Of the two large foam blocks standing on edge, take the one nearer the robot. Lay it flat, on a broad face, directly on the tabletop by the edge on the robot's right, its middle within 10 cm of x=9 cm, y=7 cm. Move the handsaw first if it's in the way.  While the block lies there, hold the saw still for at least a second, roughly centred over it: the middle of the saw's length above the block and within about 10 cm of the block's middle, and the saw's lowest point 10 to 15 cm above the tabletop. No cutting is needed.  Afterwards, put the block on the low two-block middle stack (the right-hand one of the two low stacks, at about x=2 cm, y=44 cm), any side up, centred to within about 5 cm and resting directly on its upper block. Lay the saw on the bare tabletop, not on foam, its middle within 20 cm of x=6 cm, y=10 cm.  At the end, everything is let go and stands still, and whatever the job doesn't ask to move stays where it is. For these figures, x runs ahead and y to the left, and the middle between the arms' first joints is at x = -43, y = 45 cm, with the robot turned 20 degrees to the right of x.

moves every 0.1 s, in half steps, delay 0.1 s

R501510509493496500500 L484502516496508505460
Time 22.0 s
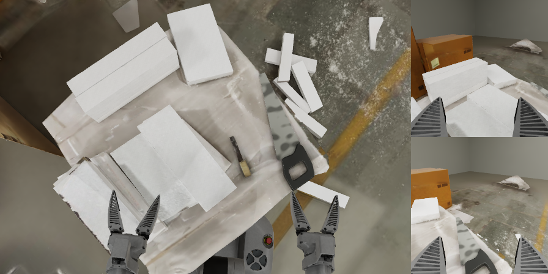C580 R584796260508537593600499491119e549745103 L452784259509536593600501490119e440713105

R503518518487490499500 L467506533491514511460
R501516529486486498500 L458504554488522514460
R500516532483486497500 L454502567486526515462e391616553
R500516534482484498500 L453498575487528516471e358610586
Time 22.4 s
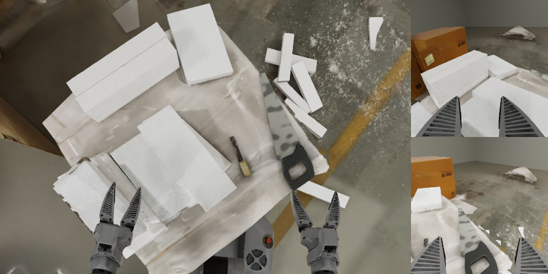C580 R585802262503547588600498498119e555755108 L443787265515546588597509479055e431723109

R499516537483484497500 L457500574487532519494
R501516539483484497500 L452504574487530519500
R502516538482484498500 L450504575486530518500
R503516539482484496500 L448506571484530519500
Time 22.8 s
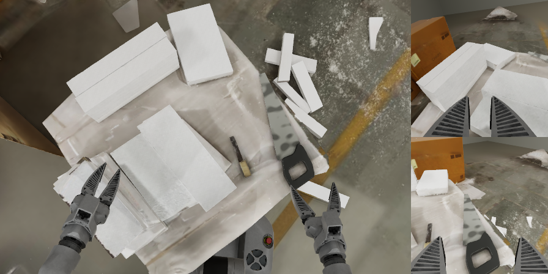C580 R586808268494560580600497509119e571774124 L431788279525558578589517459035e404735129

R506518540482484496500e615544617 L445506571483530522500
R508518539480486497500e659498600 L441508569483530522500
R518520536480488492500 L441508569483530522500
R517528534474486491500e687432605 L441512569483528522500
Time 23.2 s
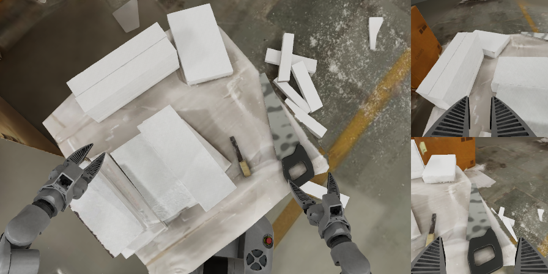C580 R584812274487569571598499519119e592781145 L419790293531570564576522439035e386726155

R523532535469486490500e672422626 L439516570483528522500
R528530539467488489500e647418638 L438528571482528520500
R530526542467492489500e619416641 L438542571482528520500
R534518545472494485500e594410629 L441556569487526519500
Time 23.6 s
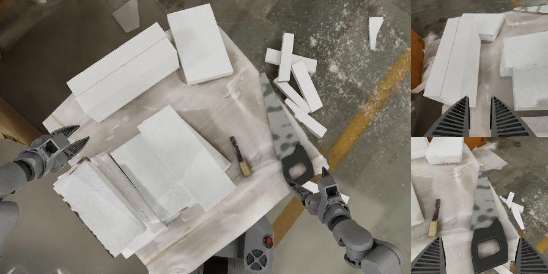C580 R583821276482582555596502528119e616771162 L406795306531582549560523423035e381714180

R536508551480496485500 L445564568490522517500
R522506545480500489500 L454576560492516513500
R523500550483502490500e530434604 L450560582500514510500e514560600
R520492557486502490500e511454605 L448570593504510509500e513590594
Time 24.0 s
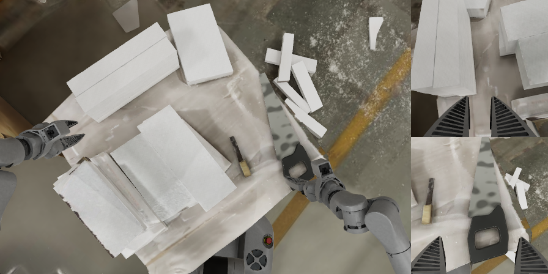C580 R584830279486593534595503532119e628758186 L398812311530589536548518414035e384713199

R518486561486504490500 L453594597505508507500e517612596
R505488555486504490500 L472614598505508504500e527620604
R497494548485502493500 L496624601506510501500e538614613
R494496541487502495500e482468579 L517604596506510498500e544592606
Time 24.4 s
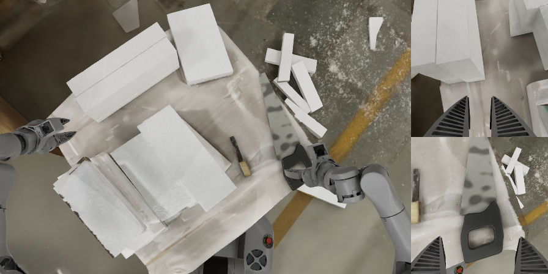C580 R586834284493598519596501529119e626754204 L386829316526590534547519414035e386725208

R497496537489502495500e490458569 L526574585508510497500e543562592
R499488540495504496500 L520528562509504496500
R497490534493504497500 L500520532
R495502521490502497500 L496530515
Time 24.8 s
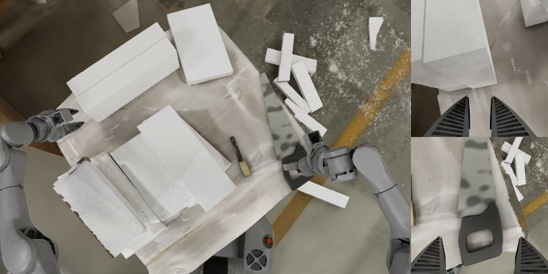C580 R586836288497600509596501528119e622749217 L388844327528589536544521413035e393737222

R496498522492500496500 L498530514
R494500519490500497500 L499522513
R494502519490502497500 L498514511
R495498513e490478524 L499508508
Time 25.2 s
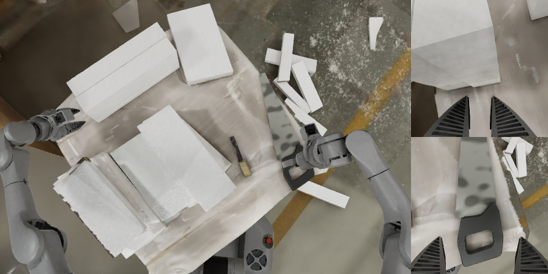C580 R585838290500600501596500527119e618746225 L387849329528589536544521413035e396739227

R495492511e501482509 L501502504
R499488513
R501496504
hold
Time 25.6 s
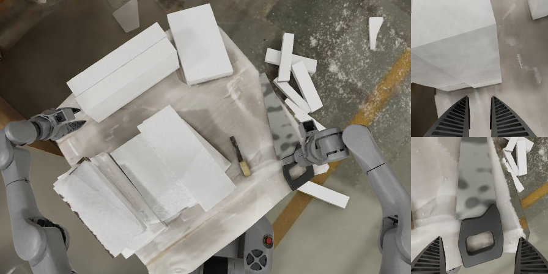C580 R585837291500600500596500526119e617744228 L388850330529589536544521413036e397739229

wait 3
L516500516
L533500533
L530498528
L512496514
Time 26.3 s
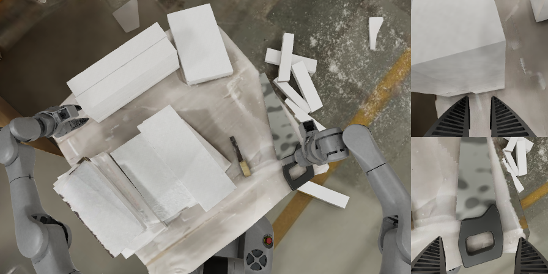C580 R585837291500600500596500526119e617744228 L391850333528589536543522413036e398739230

L505502494
L508502484
L514502475
L516504471
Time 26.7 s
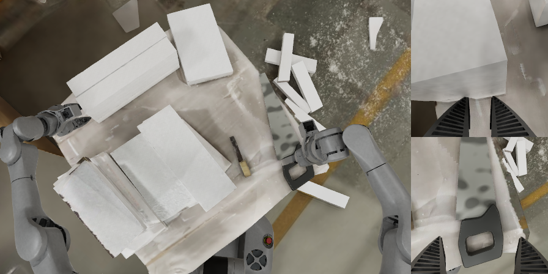C580 R585837291500600500596500526119e617744228 L393849333528589537543522413036e396740228

L519508465
L519506462
L518508463
L516508464e483484473
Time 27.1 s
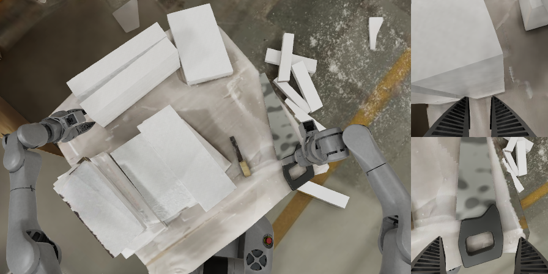C580 R585837291500600500596500526119e617744228 L397849327528589537543523413036e392740220

L511506477e490486485
L499504488
L487460489
L474420481
